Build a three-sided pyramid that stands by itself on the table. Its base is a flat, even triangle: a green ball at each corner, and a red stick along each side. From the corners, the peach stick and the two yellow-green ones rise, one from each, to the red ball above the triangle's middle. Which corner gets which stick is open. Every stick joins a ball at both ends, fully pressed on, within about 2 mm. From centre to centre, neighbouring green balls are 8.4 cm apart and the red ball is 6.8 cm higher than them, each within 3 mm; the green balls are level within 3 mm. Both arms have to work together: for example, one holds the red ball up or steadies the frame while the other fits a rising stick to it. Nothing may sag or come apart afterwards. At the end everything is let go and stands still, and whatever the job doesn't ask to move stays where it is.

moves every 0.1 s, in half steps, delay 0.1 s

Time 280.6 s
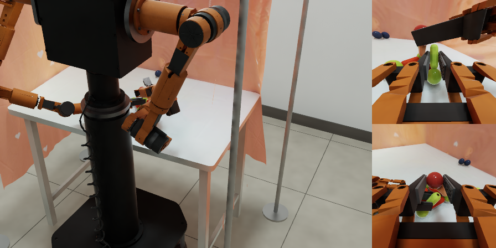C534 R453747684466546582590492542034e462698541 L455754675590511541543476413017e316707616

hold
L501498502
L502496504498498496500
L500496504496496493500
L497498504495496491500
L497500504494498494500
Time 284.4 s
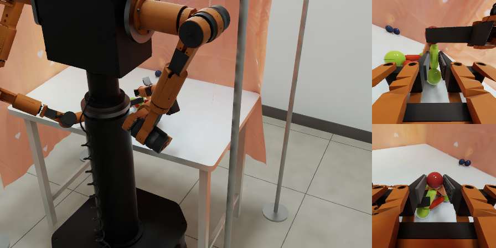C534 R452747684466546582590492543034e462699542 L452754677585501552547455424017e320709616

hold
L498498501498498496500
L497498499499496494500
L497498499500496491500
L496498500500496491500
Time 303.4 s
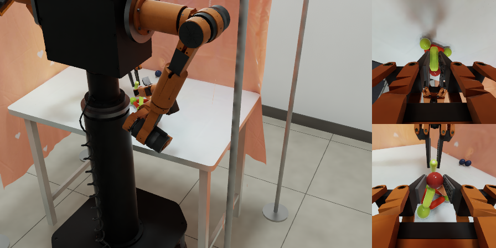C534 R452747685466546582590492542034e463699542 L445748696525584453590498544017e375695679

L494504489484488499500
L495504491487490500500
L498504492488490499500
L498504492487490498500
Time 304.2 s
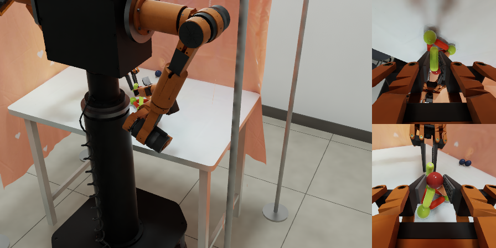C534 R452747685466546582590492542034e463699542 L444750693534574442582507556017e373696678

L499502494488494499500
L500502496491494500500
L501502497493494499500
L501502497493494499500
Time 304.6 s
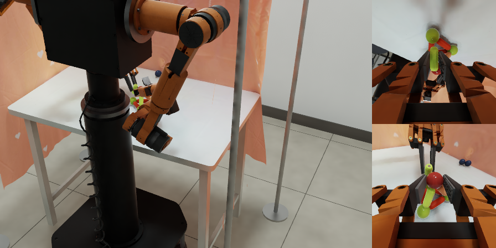C534 R452747685466546582590492542034e463699542 L443750691536570438580511559017e373696678

L500502496491492500500
L500502496491494500500
L502502495490494498500
L502502495488490499500
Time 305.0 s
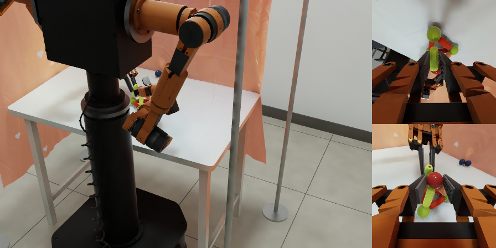C534 R452747685466546582590492542034e463699542 L444751690540565435577515562017e372696677

L500502496488490499500
L500502496488490499500
L501502497488492499500
L501502497493496499500
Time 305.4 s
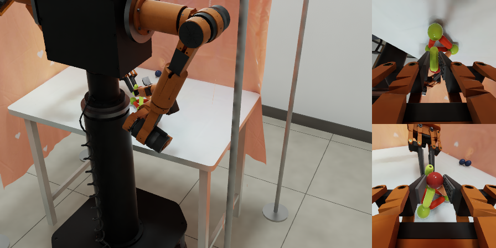C534 R452747685466546582590492542034e463699542 L444751689544559433572521566017e372696677

hold
hold
hold
L501502502503500501500
L503502501504502503500
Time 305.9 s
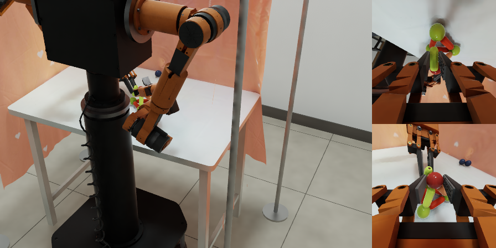C534 R452747685466546582590492542034e463699542 L444751690545559433572521567017e372696677

L503504501505502504500
hold
L503502501504502503500
L503504501
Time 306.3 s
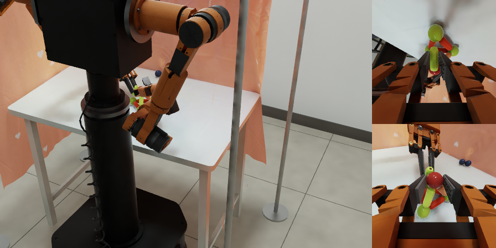C534 R452747685466546582590492542034e463699542 L444752690543562434572521566017e372696677

L503504501504502503500
hold
L503502501502502504500
L503504501503502505500
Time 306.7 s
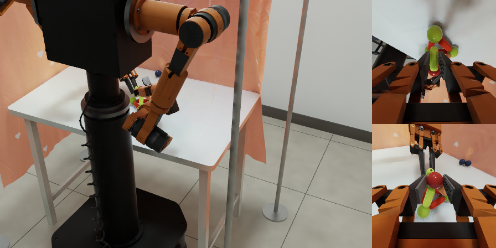C534 R452747685466546582590492542034e463699542 L445752690541564435572521566017e373696677

L504504500505502504500
hold
hold
hold
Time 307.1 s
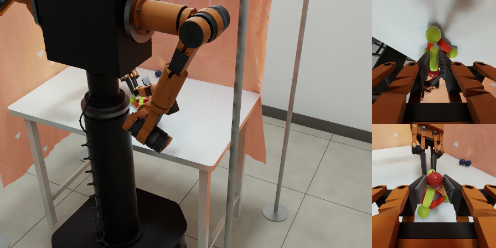C534 R452747685466546582590492542034e463699542 L445753690539566436572521566017e374696677

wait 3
L499502498
L498504496
hold
L499502498
L499502498
L498504496
hold
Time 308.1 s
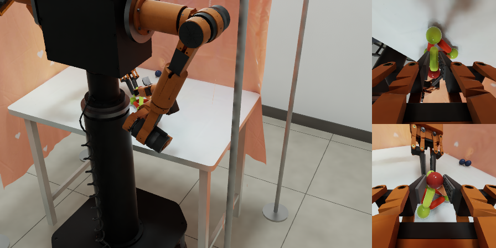C534 R452747685466546582590492542034e463699542 L445754690539566436572521566017e374696677

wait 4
L498502501
hold
L498504501
L498504501
L498504501
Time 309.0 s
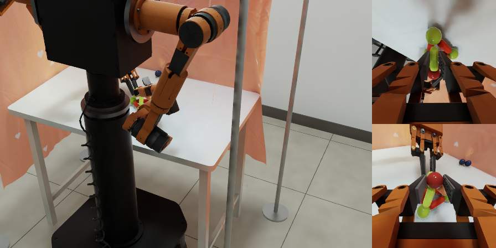C534 R452747685466546582590492542034e463699542 L445754689539566436573521566017e374696677

L496504502
hold
hold
hold
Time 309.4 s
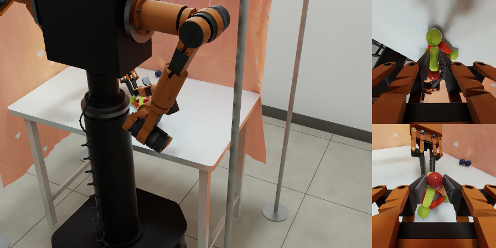C534 R452747685466546582590492542034e463699542 L445755690539566436573521566017e373696677

hold
L500502500
L499504498
hold
L498504501
L497504499
hold
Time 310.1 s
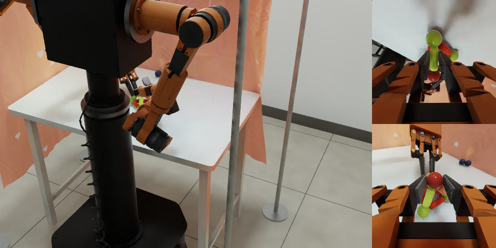C534 R452747685466546582590492542034e463699542 L444755690539566436573521566017e373697676

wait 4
L504496500504500503500
L506494499505502504500
L505496497507504505500
L504498498508502507500
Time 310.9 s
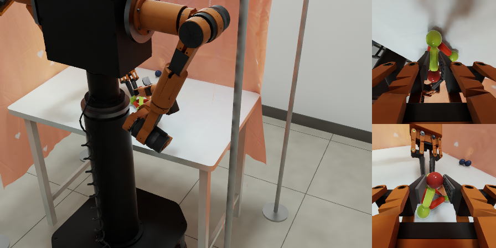C534 R452747685466546582590492542034e463699542 L445755690537569438573520566017e374697676

L503498496508502507500
L503498496505502504500
L503500496506502506500
L503502496509502509500
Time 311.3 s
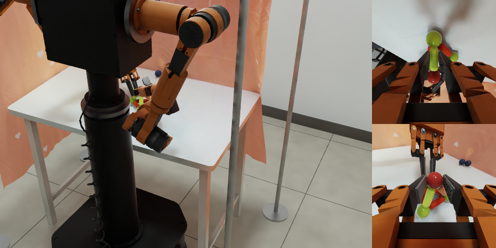C534 R452747685466546582590492542034e463699542 L445755689532574441572521566017e375697675

L504500498506502503500
Le492498506
Le491498509
hold
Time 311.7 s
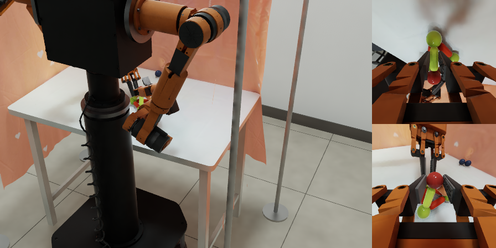C534 R452747685466546582590492542034e463699542 L445756689530576443573520566017e375697674

hold
hold
L501500497501500502500
L503500496
L504502495502502504500
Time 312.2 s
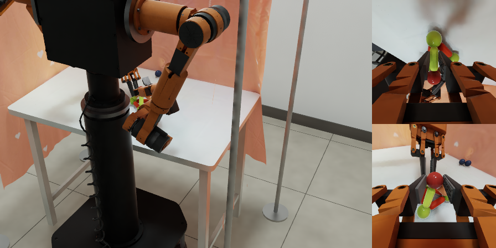C534 R452747685466546582590492542034e463699542 L445756689530577443572521566017e375698675

L503502496504502503500
hold
hold
hold
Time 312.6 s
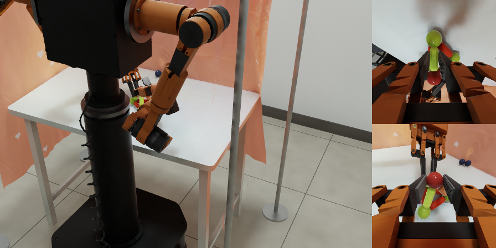C534 R452747685466546582590492542034e463699542 L446756688528578444573520565017e375698674

hold
L502500499503500505500
L504500498506500508500
L504502498508502507500
L503502496508502507500
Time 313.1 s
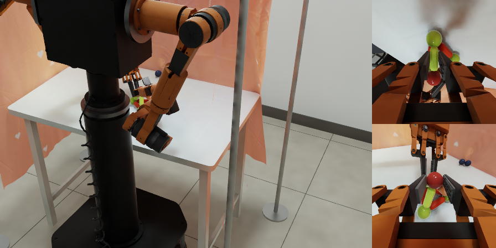C534 R452747685466546582590491542034e463699542 L446756688525581447572521566017e376698674

L503500496505502504500
Le497498506
Le493498508
hold
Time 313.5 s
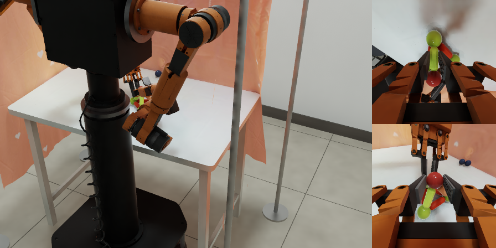C534 R452747685466546582590491542034e463699542 L446756688523583449572521566017e377698674

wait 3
L501500502
L501500502497500499500
hold
hold
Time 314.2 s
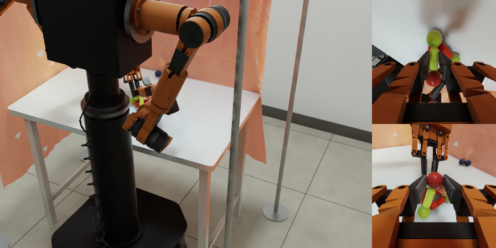C534 R452747685466546582590491542034e463699542 L446756688522582448572522566017e376697674

hold
hold
hold
L500502500499500498514
L500500500499500498511
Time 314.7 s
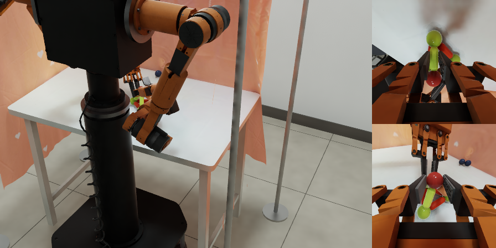C534 R452747685466546582590491542034e463699542 L446756688523582448573521565019e376697675

L500500500500500500509
hold
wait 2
L497490506
L495480512
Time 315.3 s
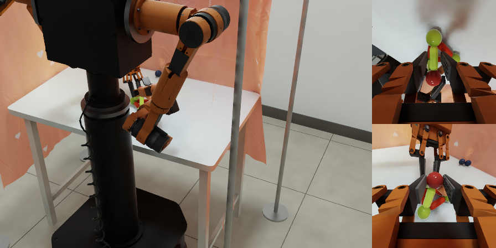C534 R452747685466546582590491542034e463699542 L446756687523582447573522565027e376697675

L492478515
L493476517
L495476516
L496486509
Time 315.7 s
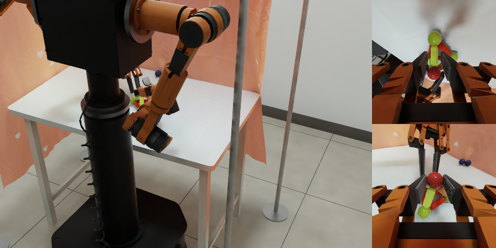C534 R452747685466546582590491542034e463699542 L445751691523582447573522565027e376696677

L496486509
L496480514
L495476516
L494476514e490490519
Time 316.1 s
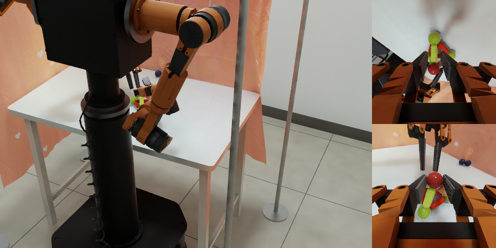C534 R452747685466546582590491542034e463699542 L444747693523582447573522565027e376694680

L492476515e490490519
L494486510
L499496503
hold
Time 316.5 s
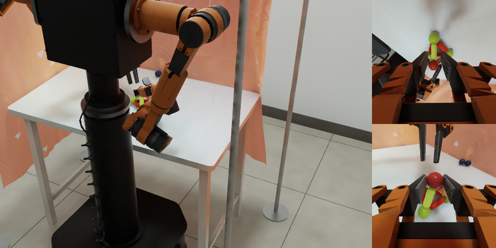C534 R452747685466546582590491542034e463699542 L443744695523582448573521565027e375693682

hold
R500500500500500500521
R500500500500500500521
R500500500500500500516
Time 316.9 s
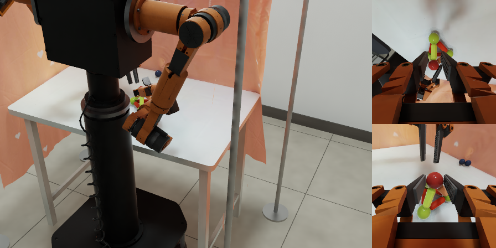C534 R452747685466546582590491542050e463699542 L443744695523582448573521565027e375692682

hold
hold
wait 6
R502490492e494496494
R512462471e485490476
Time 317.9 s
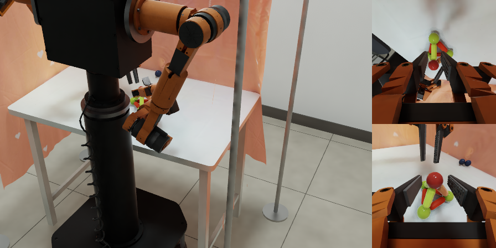C534 R452746685466546582590491543053e462698540 L443744695523582448573521565027e375692682

R523434449e478484459
R528424433e476480450
R528434433e477480453
R518458452e484484470
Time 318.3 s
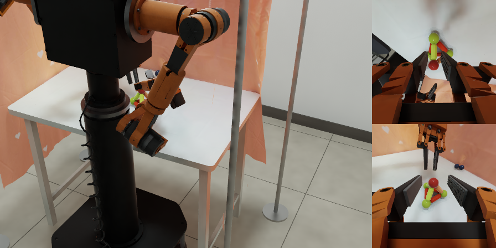C534 R457731673466546582590491542053e458695534 L443744695523582448573521565027e375692682

R508484480e493492488
R501496497
hold
hold
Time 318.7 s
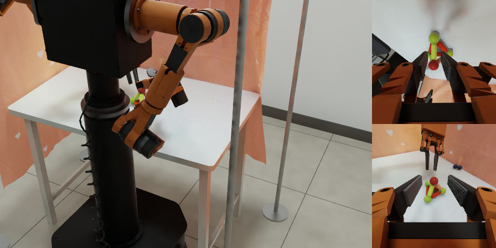C534 R458730670466546582590492543053e457694531 L443744695523582448573521565027e375692682

hold
hold
hold
hold
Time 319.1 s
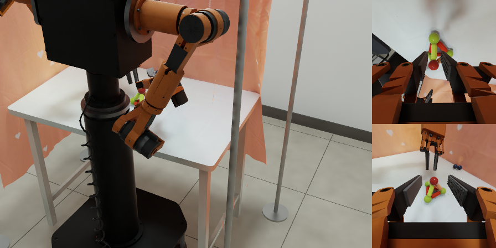C534 R458730670466546582590492543053e457694531 L443744695523582448573521565027e375692682

hold
hold
hold
hold
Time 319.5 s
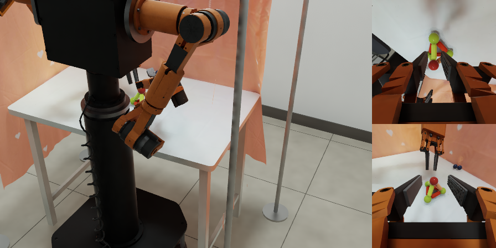C534 R458730670466546582590492543053e457694531 L443744695523582448573521565027e375692682

hold
hold
hold
hold
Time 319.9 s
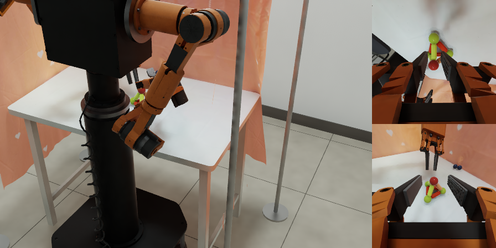C534 R458730670466546582590492543053e457694531 L443744695523582448573521565027e375692682

done
